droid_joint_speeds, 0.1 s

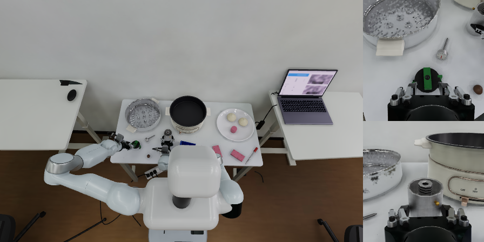R joints -18 90 -72 64 73 20 70, 567 100 37, 91 -2 -42, -3 -100 0, 64. L joints -49 -20 126 -99 -85 11 3, 464 369 92, 44 -25 -86, -50 -87 0, 40. Camera -128 10 1465, 50 -1 -86, 0 -100 1

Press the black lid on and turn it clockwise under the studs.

[0.00, 0.00, 0.00, 0.00, 0.00, 0.00, 0.00, 0.72, 0.53, -0.44, -0.21, 0.28, -0.44, -0.27, -0.20, 0.51]
